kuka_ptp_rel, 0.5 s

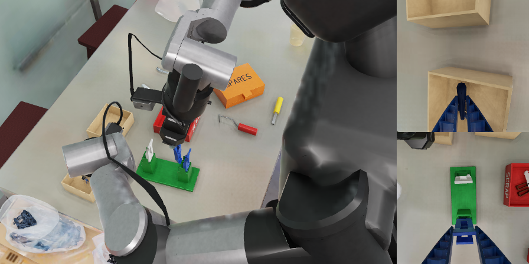R joints -83 -41 75 -116 -66 86 0, 325 -29 182, 22 3 -98, 11 -99 0, 27. L joints -60 23 -58 -55 -130 -45 -45, 544 54 31, 43 -25 -87, -90 -5 -44, 10. Camera 85 414 937, 22 -53 -82, -92 -38 0

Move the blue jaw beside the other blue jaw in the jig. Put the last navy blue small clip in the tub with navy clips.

R: PTP_REL {A1 0.91, A2 0.57, A3 0.97, A4 0.67, A5 1.02, A6 -0.70, A7 -0.09}
R: GRIP(0.0)
L: GRIP(0.0)
